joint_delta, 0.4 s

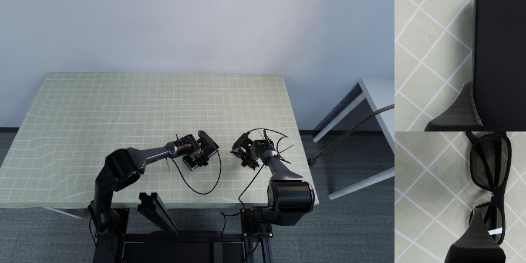R joints 0 80 -36 1 32 -47, 265 -295 62, 26 -4 -96, 70 -68 22, 49. L joints -56 116 -81 10 44 -11, 273 -61 41, 22 -16 -96, -77 -64 -7, 65. Camera -122 -40 957, 50 -2 -87, 0 -100 2

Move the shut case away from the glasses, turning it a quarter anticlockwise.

R500500500500500500501 L414461549598546151494
